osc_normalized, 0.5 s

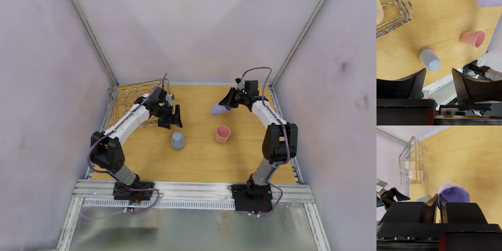R 447 -156 177, 56 63 -54, 17 -73 -66, 5. L 295 99 169, 24 -49 -84, -14 -87 47, 73. Camera -170 16 945, 52 1 -86, 3 -100 0

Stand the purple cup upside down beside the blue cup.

[-0.269, 0.198, 0.153, 0.367, 0.022, -0.077, 1.00, 0.084, 0.085, 0.049, -0.370, 0.106, 0.082, -0.79]
